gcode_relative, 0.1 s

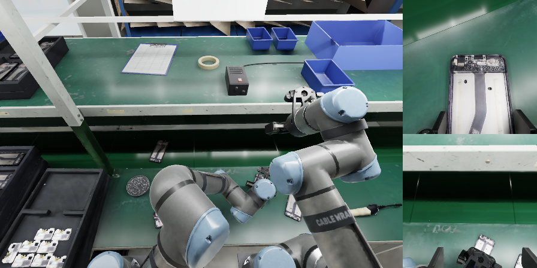R 371 -328 446, 52 3 -85, 1 -100 -2, 88. L 373 -345 11, 44 -22 -87, -43 -90 1, 79. Camera -99 -36 975, 66 -1 -75, -2 -100 0

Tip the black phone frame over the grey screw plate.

T2 G91 G1 X-0.7 Y0.6 Z7.6 A0.0 B0.0 C0.0 S87.6
